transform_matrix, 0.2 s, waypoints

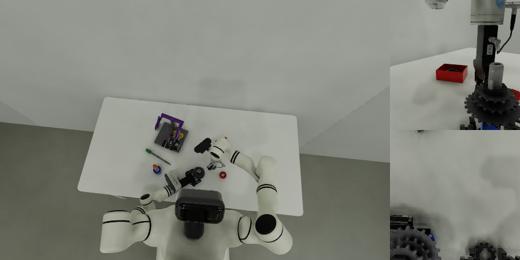R 321 -102 19, 1 0 -100, 67 -75 0, 37. L 269 -17 24, 53 -77 -35, -82 -57 0, 43. Camera 19 3 1282, 38 0 -92, 3 -100 1
right matrix: 0.747 0.665 0.008 0.321 0.665 -0.747 0.002 -0.102 0.007 0.004 -1.000 0.019; gripper: 0.037
left matrix: 0.200 -0.822 0.533 0.269 -0.283 -0.569 -0.772 -0.017 0.938 0.003 -0.347 0.024; gripper: 0.043

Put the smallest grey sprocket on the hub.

right matrix: 0.744 0.669 0.006 0.320 0.669 -0.744 0.001 -0.102 0.005 0.003 -1.000 0.017; gripper: 0.033
